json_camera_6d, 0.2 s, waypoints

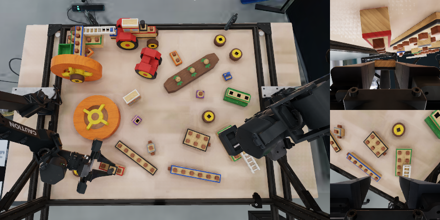R 212 65 550, -15 29 94, 87 -40 27, 51. L -199 215 710, 88 32 35, 32 -95 7, 31. Camera 805, 0 -20 -98
{"right": {"position": [0.212, 0.065, 0.550], "rotation": [-0.461, -0.866, 0.197, 0.875, -0.405, 0.266], "gripper": 0.051}, "left": {"position": [-0.199, 0.215, 0.710], "rotation": [-0.353, -0.047, 0.934, 0.315, -0.946, 0.071], "gripper": 0.031}}

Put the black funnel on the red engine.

{"right": {"position": [0.212, 0.065, 0.550], "rotation": [-0.462, -0.865, 0.196, 0.874, -0.406, 0.268], "gripper": 0.052}, "left": {"position": [-0.210, 0.214, 0.714], "rotation": [-0.364, 0.041, 0.930, 0.300, -0.941, 0.159], "gripper": 0.000}}
